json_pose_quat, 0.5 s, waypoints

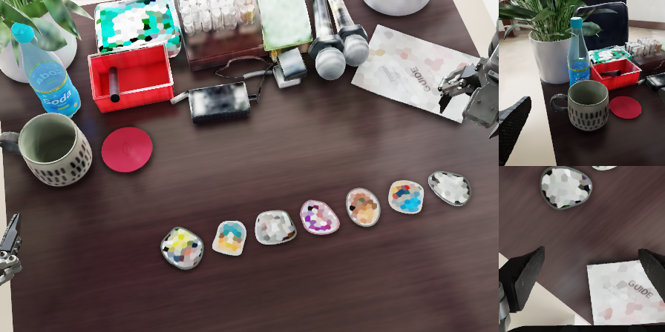R 473 -365 120, 1 0 -100, 67 75 1, 82. L 419 336 233, 92 -25 -28, -26 -97 2, 100. Camera 107 54 908, 41 -8 -91, -19 -98 0
{"right": {"position": [0.473, -0.365, 0.120], "rotation": [0.002, 0.357, 0.934, 0.003], "gripper": 0.082}, "left": {"position": [0.419, 0.336, 0.233], "rotation": [0.088, 0.796, -0.097, 0.592], "gripper": 0.100}}

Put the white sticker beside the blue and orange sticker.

{"right": {"position": [0.472, -0.366, 0.121], "rotation": [0.003, 0.358, 0.934, 0.002]}}
